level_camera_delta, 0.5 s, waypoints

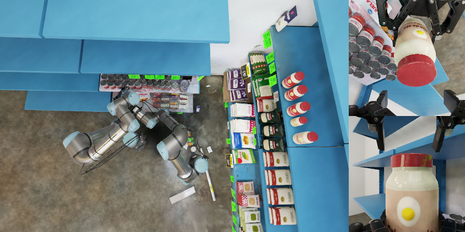R -340 1431 425, -77 0 64, 64 0 77, 70. L -358 1322 438, -55 76 35, -54 0 -84, 87. Camera 1656, 5 98 20, 100 -5 0

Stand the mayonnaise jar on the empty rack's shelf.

R487489510500504500460 L500500500
